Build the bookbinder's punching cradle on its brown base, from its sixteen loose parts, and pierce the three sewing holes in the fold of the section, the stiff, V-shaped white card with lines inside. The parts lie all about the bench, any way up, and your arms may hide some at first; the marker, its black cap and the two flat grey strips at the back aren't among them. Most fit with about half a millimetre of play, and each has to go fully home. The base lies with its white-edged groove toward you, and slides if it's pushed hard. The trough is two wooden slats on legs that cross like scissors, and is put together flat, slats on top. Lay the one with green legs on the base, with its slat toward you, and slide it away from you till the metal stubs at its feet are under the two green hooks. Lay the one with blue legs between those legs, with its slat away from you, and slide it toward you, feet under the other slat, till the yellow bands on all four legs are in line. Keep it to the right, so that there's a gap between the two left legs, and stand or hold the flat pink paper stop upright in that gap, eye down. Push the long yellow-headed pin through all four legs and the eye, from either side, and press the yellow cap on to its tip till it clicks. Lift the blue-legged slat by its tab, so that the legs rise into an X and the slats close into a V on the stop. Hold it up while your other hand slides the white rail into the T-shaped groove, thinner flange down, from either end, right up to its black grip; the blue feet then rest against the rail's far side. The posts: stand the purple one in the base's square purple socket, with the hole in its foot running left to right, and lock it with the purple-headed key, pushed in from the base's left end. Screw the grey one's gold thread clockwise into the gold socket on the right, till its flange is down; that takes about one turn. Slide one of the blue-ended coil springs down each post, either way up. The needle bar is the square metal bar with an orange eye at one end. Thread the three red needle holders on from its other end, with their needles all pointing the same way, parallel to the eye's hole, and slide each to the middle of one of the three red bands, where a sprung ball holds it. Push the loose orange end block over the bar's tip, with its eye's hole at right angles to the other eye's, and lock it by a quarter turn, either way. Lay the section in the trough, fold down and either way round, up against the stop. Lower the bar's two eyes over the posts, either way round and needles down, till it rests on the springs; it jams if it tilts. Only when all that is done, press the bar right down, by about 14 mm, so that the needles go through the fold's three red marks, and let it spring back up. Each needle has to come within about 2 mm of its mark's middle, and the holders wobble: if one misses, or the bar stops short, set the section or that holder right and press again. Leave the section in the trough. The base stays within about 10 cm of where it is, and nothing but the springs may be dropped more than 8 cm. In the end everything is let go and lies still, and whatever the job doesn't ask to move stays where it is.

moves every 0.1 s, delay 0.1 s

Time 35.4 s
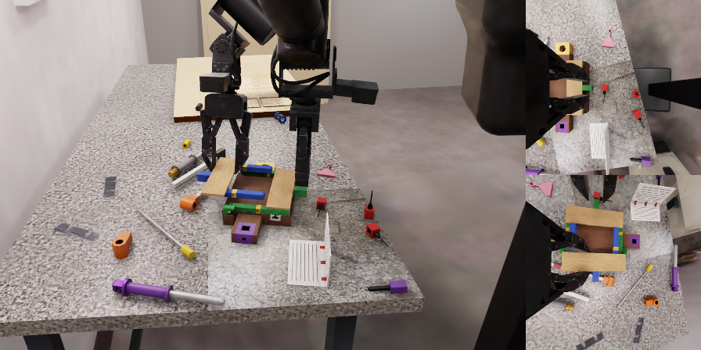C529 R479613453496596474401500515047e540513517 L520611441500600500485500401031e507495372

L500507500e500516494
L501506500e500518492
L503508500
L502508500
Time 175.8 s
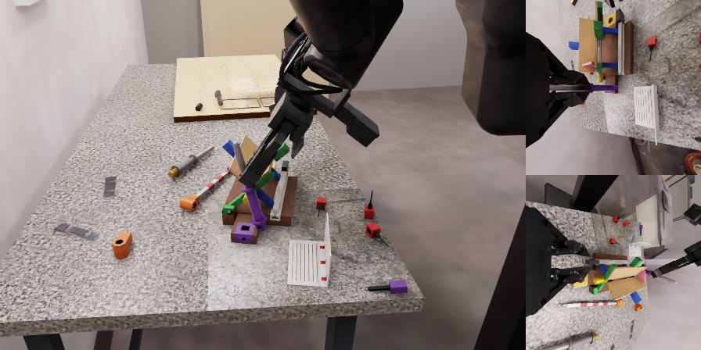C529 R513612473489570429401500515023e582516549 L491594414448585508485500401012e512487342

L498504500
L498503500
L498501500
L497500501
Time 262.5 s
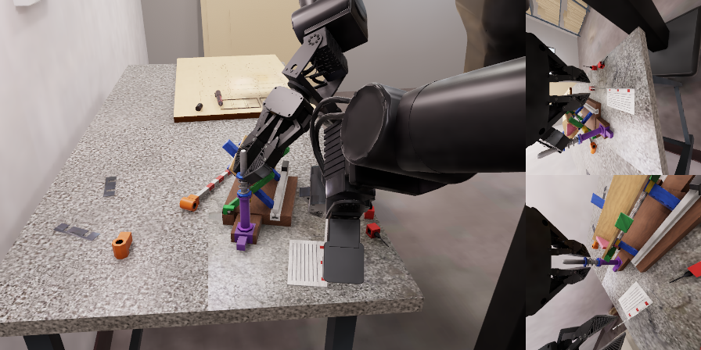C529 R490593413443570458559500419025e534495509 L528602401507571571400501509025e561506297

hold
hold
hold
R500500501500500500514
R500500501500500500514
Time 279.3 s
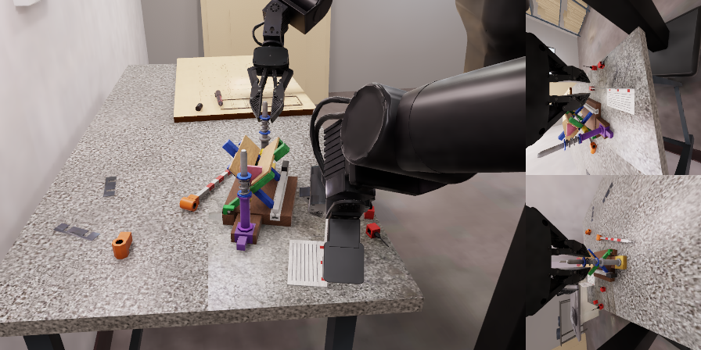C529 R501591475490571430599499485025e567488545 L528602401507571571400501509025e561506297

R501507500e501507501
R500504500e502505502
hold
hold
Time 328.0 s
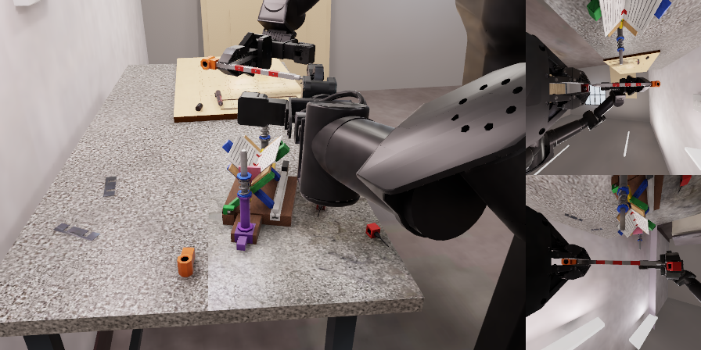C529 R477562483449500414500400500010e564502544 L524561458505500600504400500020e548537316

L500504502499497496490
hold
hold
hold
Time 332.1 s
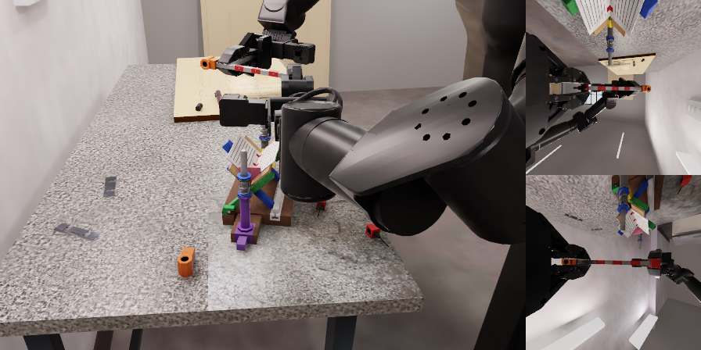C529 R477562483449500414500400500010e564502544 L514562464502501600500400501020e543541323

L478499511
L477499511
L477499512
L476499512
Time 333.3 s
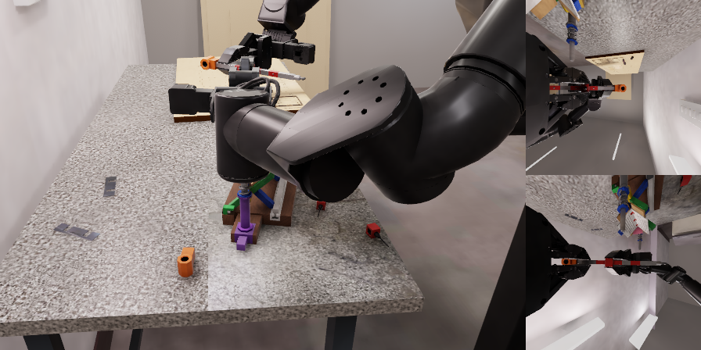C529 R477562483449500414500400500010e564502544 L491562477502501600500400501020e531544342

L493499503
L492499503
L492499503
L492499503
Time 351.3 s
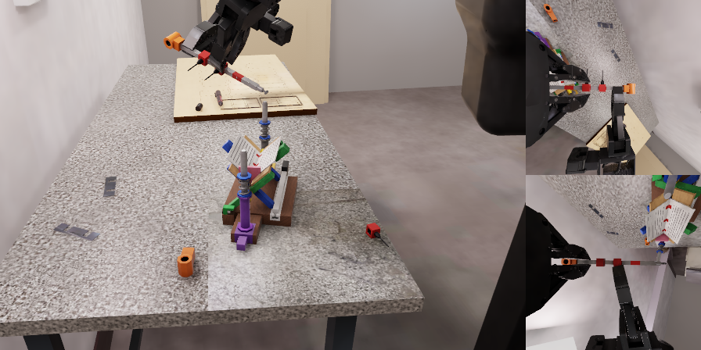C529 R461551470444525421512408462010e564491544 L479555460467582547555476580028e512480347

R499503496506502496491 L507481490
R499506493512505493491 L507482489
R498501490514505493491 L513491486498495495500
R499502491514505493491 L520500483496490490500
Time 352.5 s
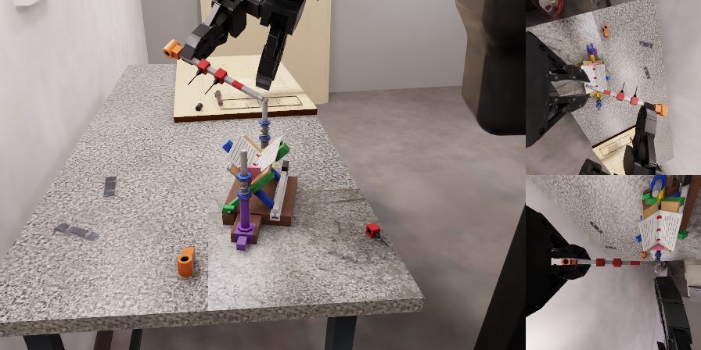C529 R461554466444548433497418443010e564485543 L501560443480593531526475593029e515486338

L527524484497494492506e501527492
L527525485497493491506
L527525485497493492500
L527525484497494492500
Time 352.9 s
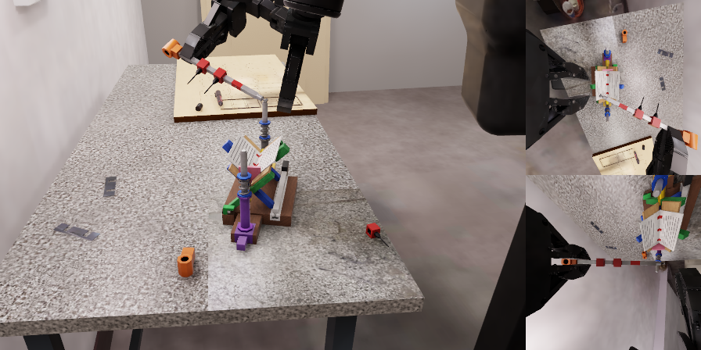C529 R460554467443548433497418443010e564485543 L510569437487596525514477596036e515494335

L527525484497494492505e504523494
L527526484497494492500e504525494
L528525486497494492500
L527525485496494492505
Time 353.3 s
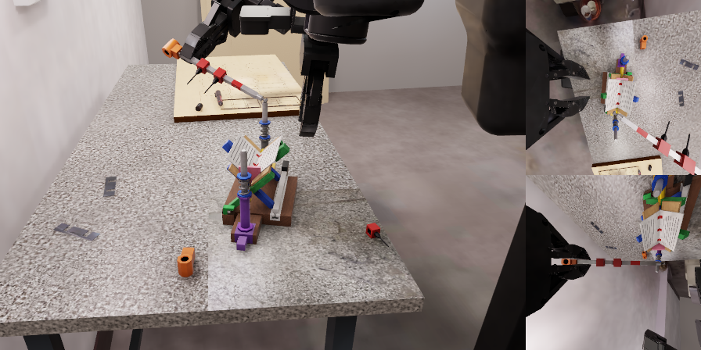C529 R460554467443548433497418443010e564485543 L520579431494598520502480598041e516501333

L527526485497494492500
L526525485497494492500
L527526484497493492500
L527526485497493492500e508523495
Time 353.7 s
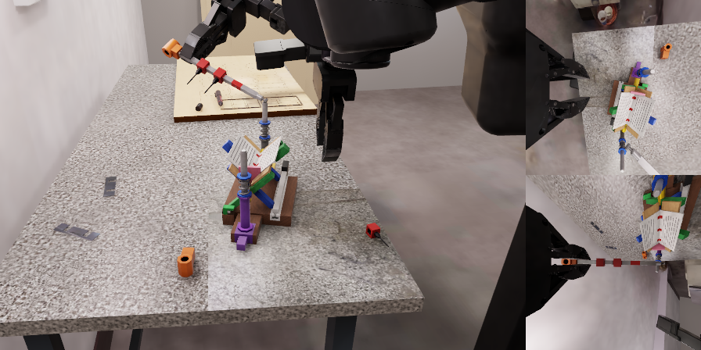C529 R460554467443548433497418443010e564485543 L529588425503599516491485598045e518507332

L527526485496494492500e508523495
L527526486496493491500
L526525487497493491500
L523523488497494492500
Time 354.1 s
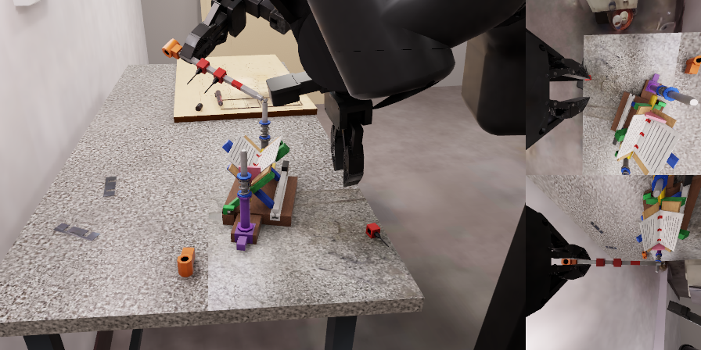C529 R460554467443548433497418443010e564485543 L538598420511599512480490598045e520514331

L517517490497496495500
L513514493498496495500
L511513496498496495500
L509512495498496496500
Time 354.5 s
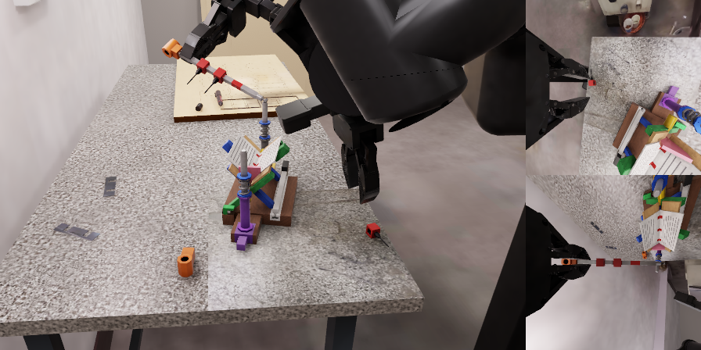C529 R460554467443548433497418443010e564485543 L544604416518598510473495596045e522519330

L508510497499497497500e507513498
L507509497499498497500e507513497
L506508497499498497500
L506507497498498497500
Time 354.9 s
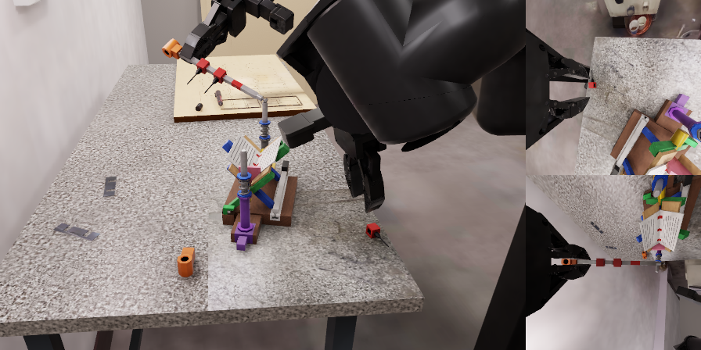C529 R460554467443548433497418443010e564485543 L547608415522597509470498595045e524522329

L505506497499498497500
L505506498499498498500
L503505498
L503503499e504506499
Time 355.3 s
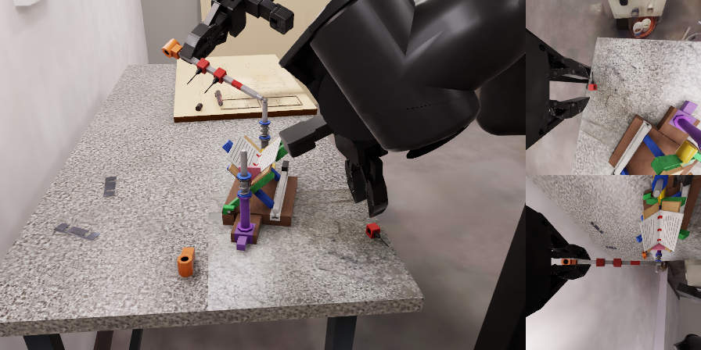C529 R460554467443548433497418443010e564485543 L548610415524597508467500594045e525524329

L502501500e504505498
L502501500
hold
hold
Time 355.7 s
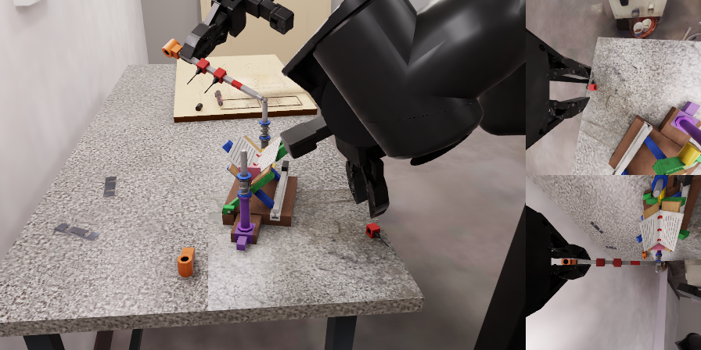C529 R460554467443548433497418443010e564485543 L549610415525597508467500594045e525525329

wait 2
L503509500500500500486
L505516500500500500486
L508517500500500499490
L506514501
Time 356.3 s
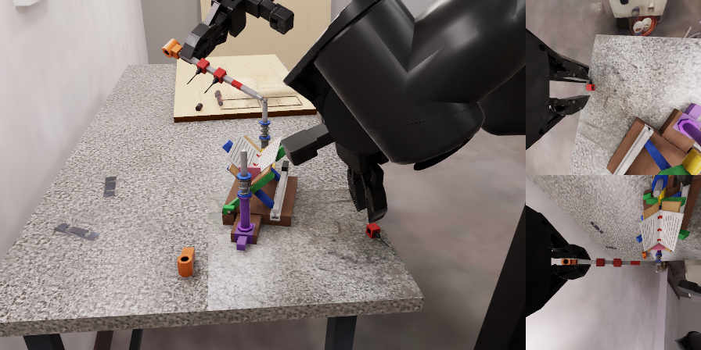C529 R460554467443548433497418443010e564485543 L549614415524597508467500594035e526527330

L505512501
L504507500
L504506500
L502506501
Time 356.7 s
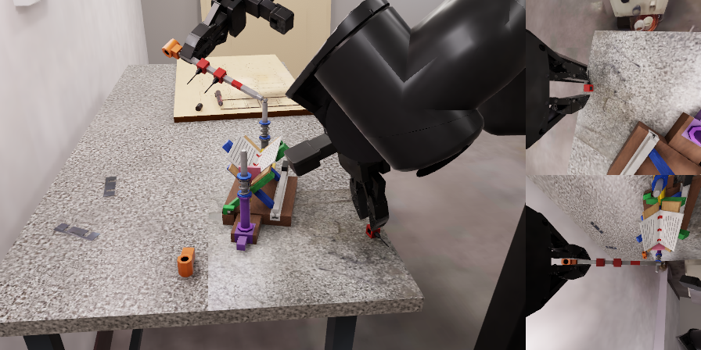C529 R460554467443548433497418443010e564485543 L550618415525597508466500594033e526529330

L503507501
L503507501
L504507500
L503505500
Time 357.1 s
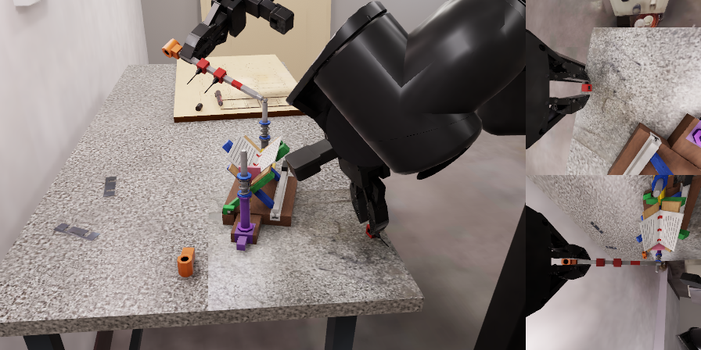C529 R460554467443548433497418443010e564485543 L551620415525597509466500594033e527530331

L502502500
L501500501500501500467
L501500501500501500467
L501500501500500500477e503504500
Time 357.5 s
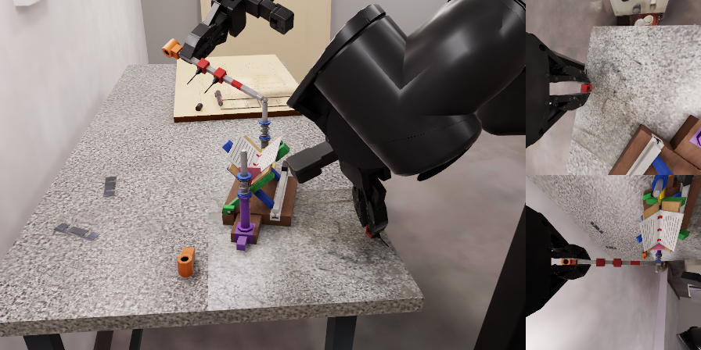C529 R460554467443548433497418443010e564485543 L551621415525597508467500594021e527530331

L501500500500500500481e503504499
L502501500500500499481
L500501499500500500481
L500500500
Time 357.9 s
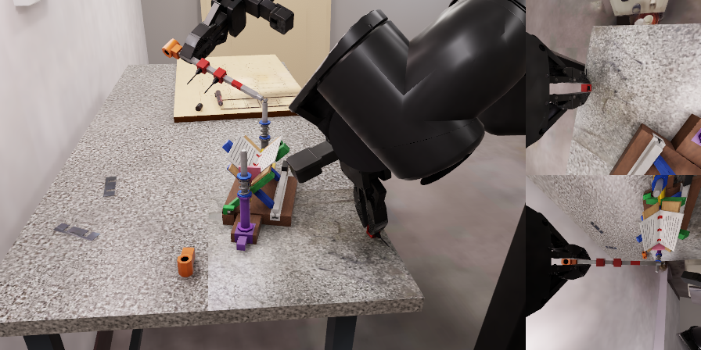C529 R460554467443548433497418443010e564485543 L552621415525596508467500594020e527531331

hold
hold
hold
L501489500
L500478500
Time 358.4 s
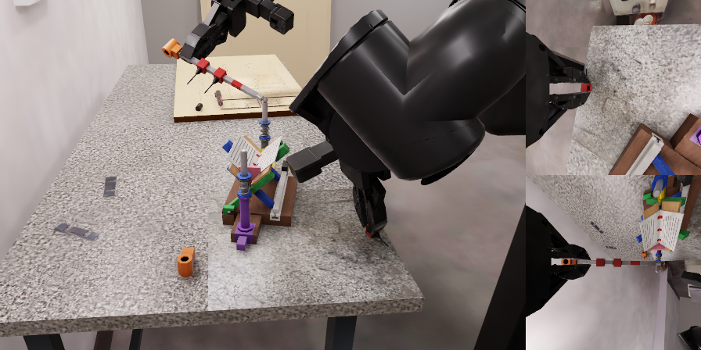C529 R460554467443548433497418443010e564485543 L552621415525597508467500594020e527530331

L491470505505507502490
L483468509509513505490
L473466511510514506490
L469466514510515506490
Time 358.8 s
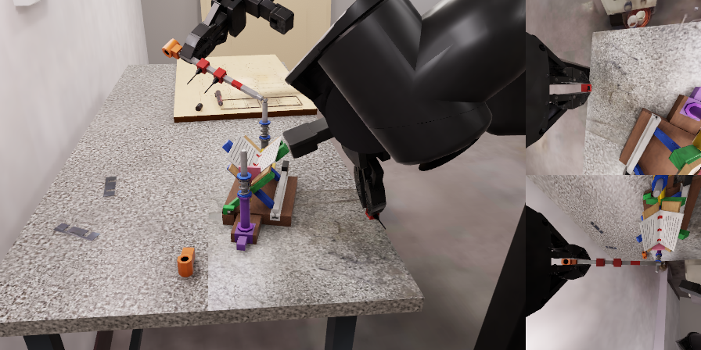C529 R460554467443548433497418443010e564485543 L549610417524596512480493598020e526525328

L464466515510515506490
L462467516510514506490
L460467517510514507490e496486498
L461467517510514507490e495490502
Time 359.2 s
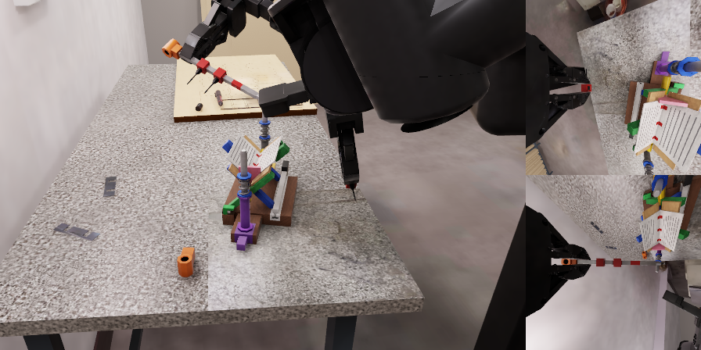C529 R460554467443548433497418443010e564485543 L538596423522595521504478597020e524516326

L462468518510514505490
L462468518509514505490
L460467520510514506490
L462468520510515506490
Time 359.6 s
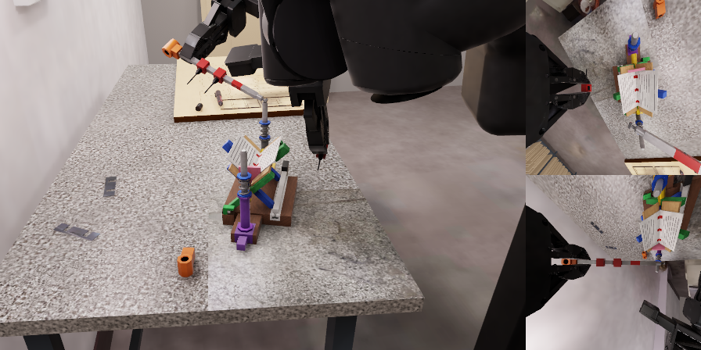C529 R460554467443548433497418443010e564485543 L524584430521593530526465590020e521511328

L462469519510515506490e487493520
L462470520510515506490e486494523
L464474521510514505490
L467477520510514505490
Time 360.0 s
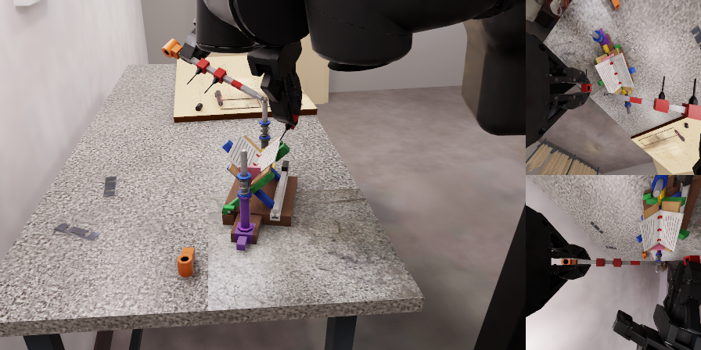C529 R460554467443548433497418443010e564485543 L511573437523590538548456576020e516508336

L479485513506508503490
L492493505
L500498501
hold
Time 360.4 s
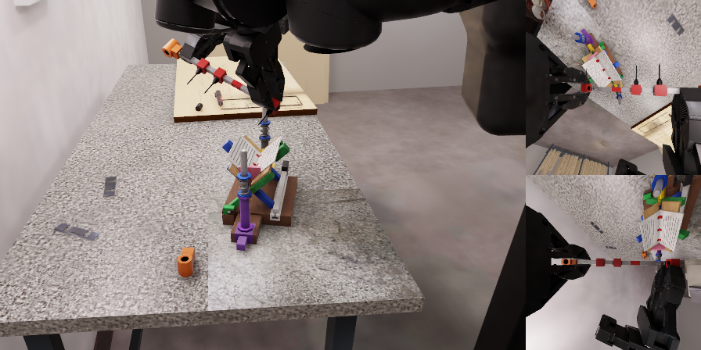C529 R460554467443548433497418443010e564485543 L504568441523588542557453568020e513506342

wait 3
L498497502
L497497503499501500490
L497498502
hold
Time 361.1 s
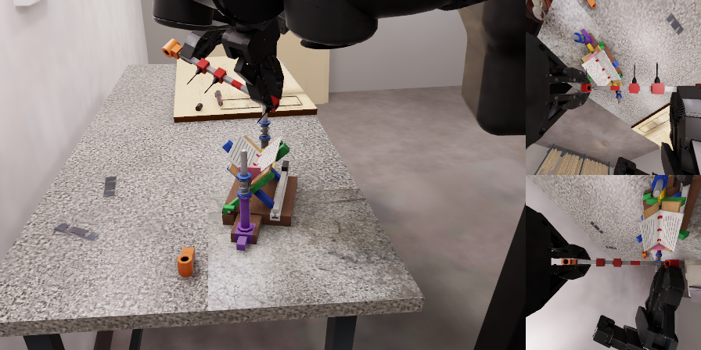C529 R460554467443548433497418443010e564485543 L503567442524588541557453567020e512506343

L498499500
L498499501
L496499502
L496499502
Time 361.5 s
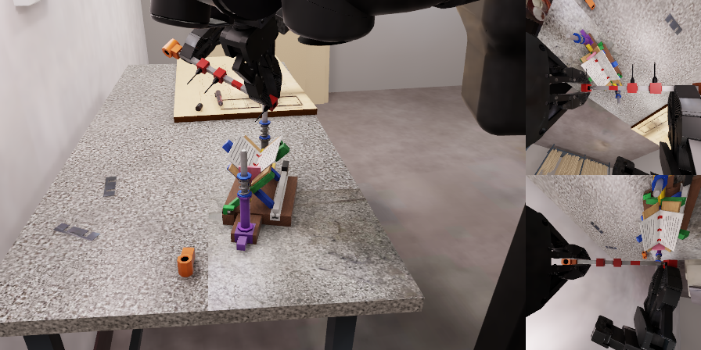C529 R460554467443548433497418443010e564485543 L502567442524588541557453567020e512505344

L495498503
L495498504
L496498503
hold
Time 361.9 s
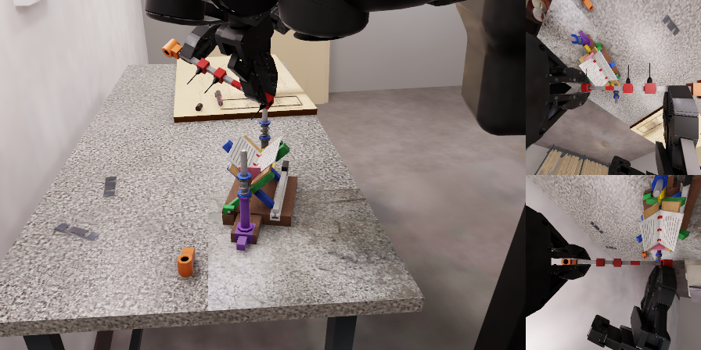C529 R460554467443548433497418443010e564485543 L500567443524588541557454567020e511505346

hold
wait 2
L499500501
L498500501
L496499502
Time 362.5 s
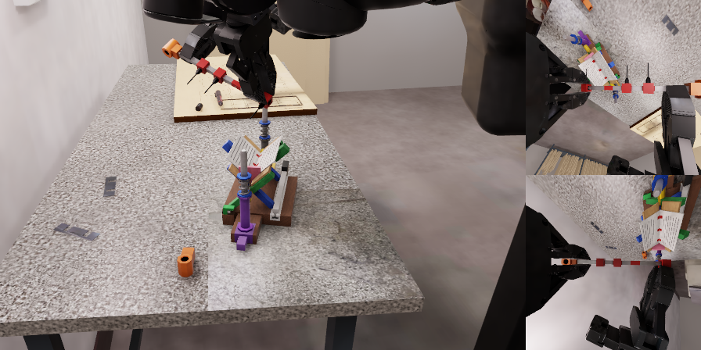C529 R460554467443548433497418443010e564485543 L500566444524588541557453567020e511504347

L495498503
L494498504
L494497504
L492497504
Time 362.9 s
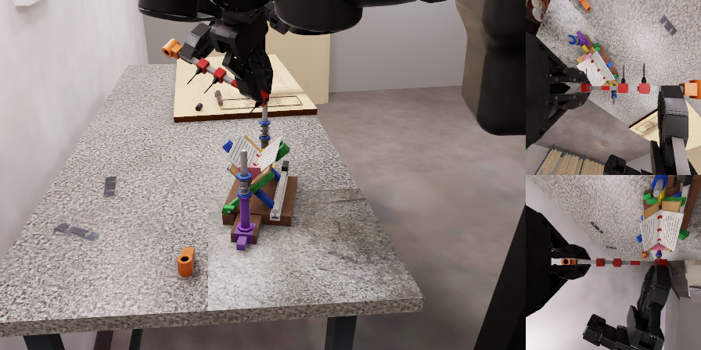C529 R460554467443548433497418443010e564485543 L498566445524588541557454567020e510504349

L491497505
L489496506
L488495507
L487495508
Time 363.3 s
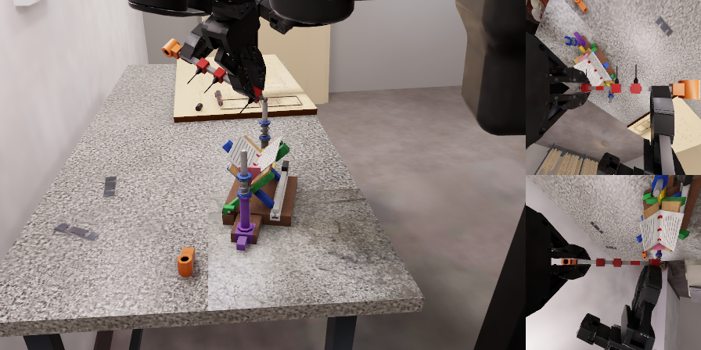C529 R460554467443548433497418443010e564485543 L495564447524588541557453567020e509503353

L487495508
L489496507e497488514
L491496506e498488511
L491496504
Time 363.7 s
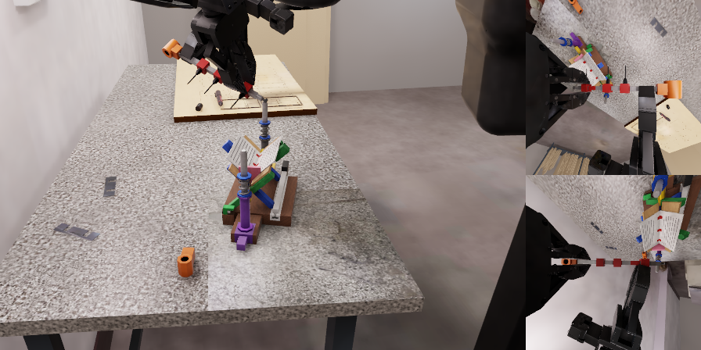C529 R460554467443548433497418443010e564485543 L490563450524588541557453567020e508500359

L492497504
L493497504
L493497504
L493497504
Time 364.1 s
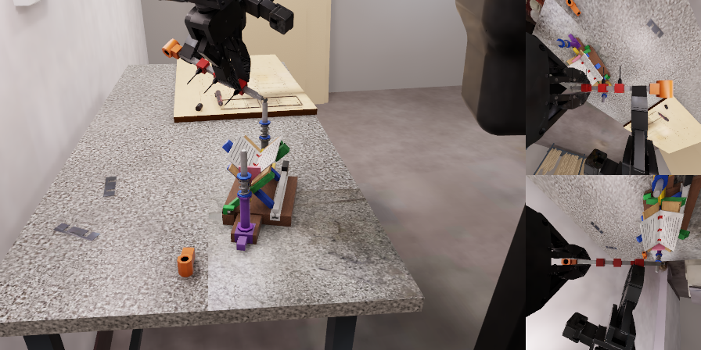C529 R460554467443548433497418443010e564485543 L488562451524588540557453567020e507498362

L496498502
L498499501e500494500
Le500494500
hold
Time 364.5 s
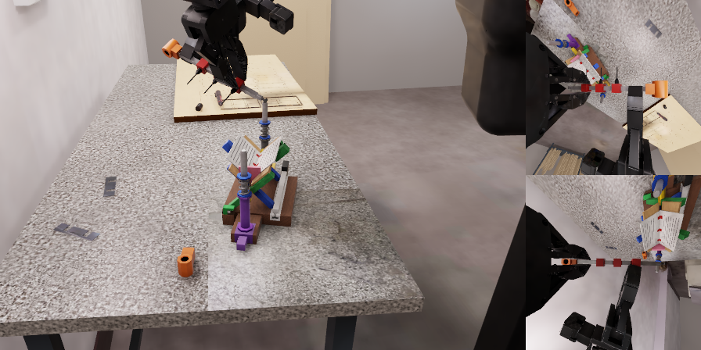C529 R460554467443548433497418443010e564485543 L487562452524588541557453567020e507497364

hold
hold
hold
L499499501
L499499501
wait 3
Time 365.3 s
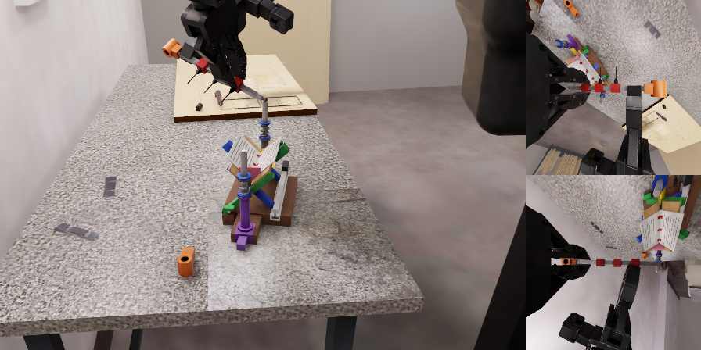C529 R460554467443548433497418443010e564485543 L486561452524588540557454567020e507496364

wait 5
L500500500500500500514
L500500500500500500510
L500500500500500500508
hold
hold
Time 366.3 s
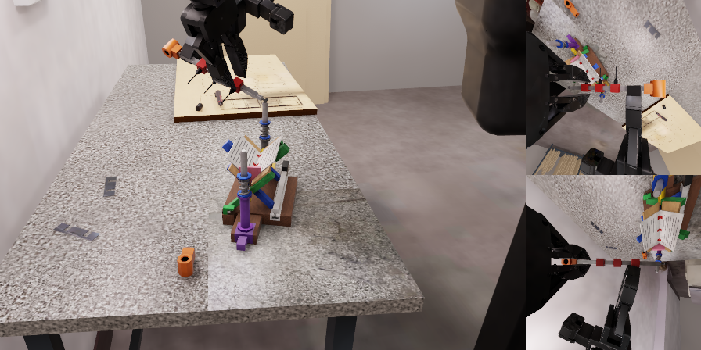C529 R460554467443548433497418443010e564485543 L486561452524588541557454567028e507496364

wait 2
L498493496
L496485493
L492481490
L492481489
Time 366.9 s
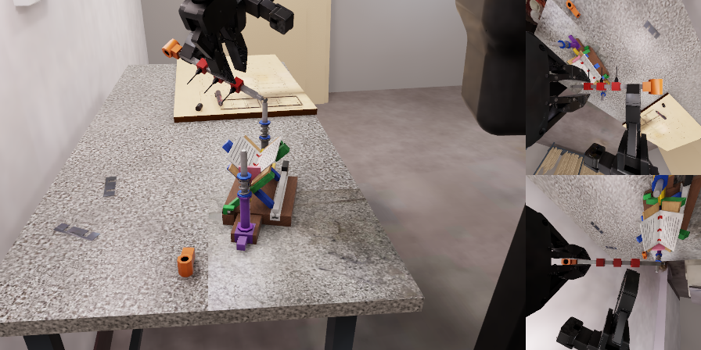C529 R460554467443548433497418443010e564485544 L486557451525588541557453567028e507494364

R506501500501506495491 L490493480501505505500
R511501500502512490491 L488504471503511510500e502504481
R512498498501511490491 L491513471504511509500e503513475
R509497499501509492491 L494517472503510508500
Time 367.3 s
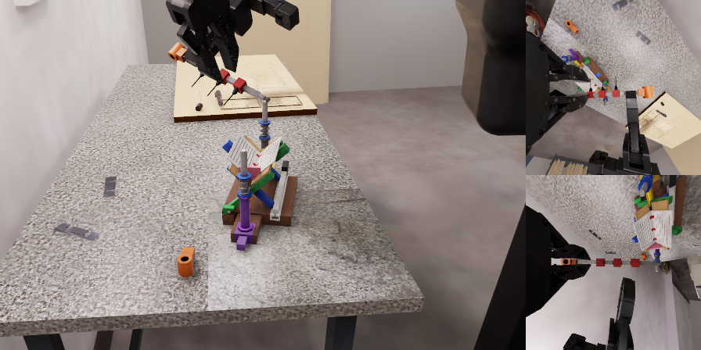C529 R463556467442555441483420442010e567485545 L481556442520589540568458560028e508494360

R507497500501509492491 L496521473504509506500
R504496499501505496491 L500514484503505503500
R503496499501505497491 L499515484501505503505
R505499501501508494491 L496521479502507505505e507506475
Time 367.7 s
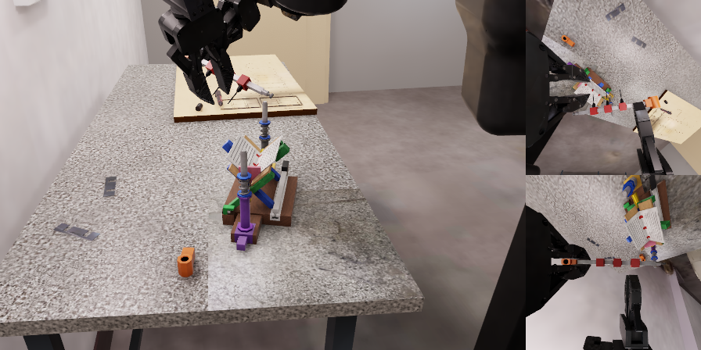C529 R466556467442562448469424443010e569483546 L478563433516589542578462551028e510500350

R507498499501509492491 L495525472502507506500e511505466
R504497499501505496491 L498518478500505504500
R503496499501505496491 L498518480500505504505
R505499500501508493491 L495522479502507506505
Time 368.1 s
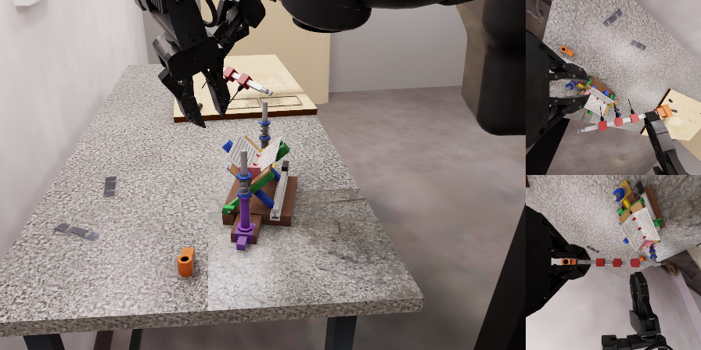C529 R469557467443569455456428446010e569482546 L476570425513589543584467542033e513502341

R506498497501508493491e498500499 L496528471501507506500e514499471
R504497498501505496491e499502500 L500519480500504503500e509496482
R504499498500505496491 L497518479500504503505
R506501500501508493491 L493520479502507506505
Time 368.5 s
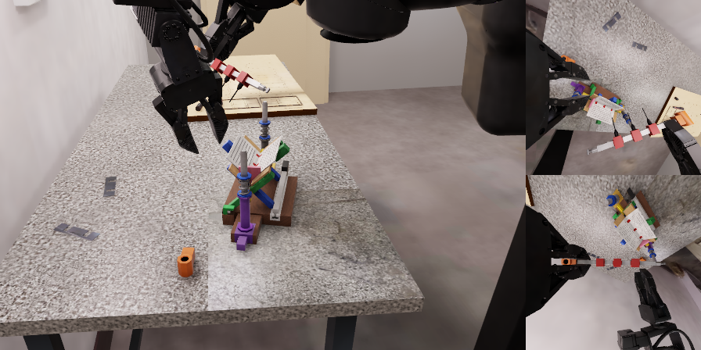C529 R471556467445574462444434450010e568482545 L474578417511589544590472534037e517503333

R507501498501509492491 L496529471500507506500
R504497497501505496491 L500520481500504503500
R503498499501504496491 L500520482501504502505
R505499500501507493491 L496523480502507505500
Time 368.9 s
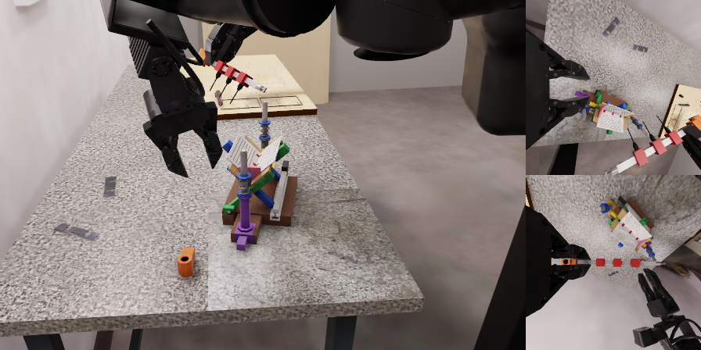C529 R473558467449580469433440456010e566480544 L471586409508589545594479526041e521504326

R506498498502509493491 L498531472501507505500
R503497497501505496491 L501521482500504503500
R503498497501504496491 L500522482500504503500
R505500501501508493491 L495525481502507506500
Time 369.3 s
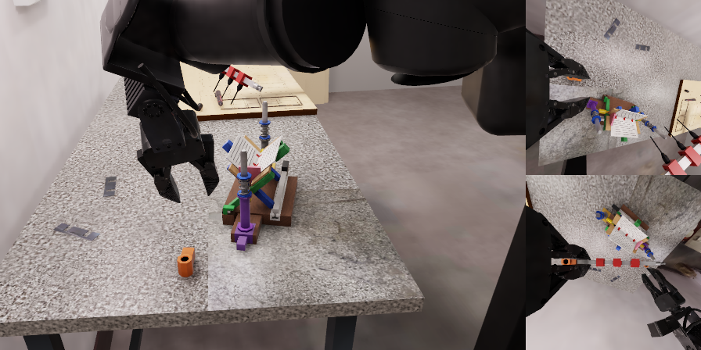C529 R476558467454585475424448462010e563478541 L469594402505588546598486516045e525507321

R505499499502509493491 L497533473501507505500
R502497498501505496491 L501523481500503502500
R504498498501505495491 L500524486501505504500e509515495
R505500501502509493491 L497527489503509507500e509518497
